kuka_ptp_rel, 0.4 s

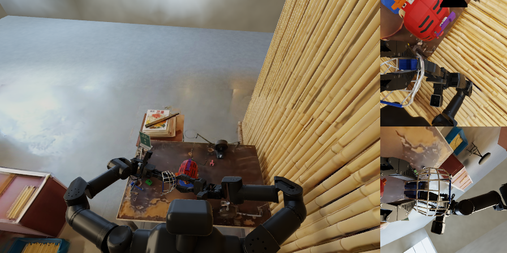R joints -90 -57 120 -131 -18 0 -6, 352 74 244, 27 91 -31, 68 5 73, 45. L joints 106 113 89 -99 87 26 -65, 362 102 252, -24 -95 -18, -75 7 66, 26. Camera -99 -3 1261, 66 1 -75, 5 -100 2

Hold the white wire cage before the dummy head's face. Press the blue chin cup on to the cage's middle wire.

R: PTP_REL {A1 -0.04, A2 0.00, A3 -0.05, A4 0.00, A5 -0.02, A6 0.03, A7 0.01}
R: GRIP(0.0)
L: PTP_REL {A1 -0.11, A2 0.43, A3 0.07, A4 -0.14, A5 0.31, A6 0.47, A7 0.54}
L: GRIP(0.0)
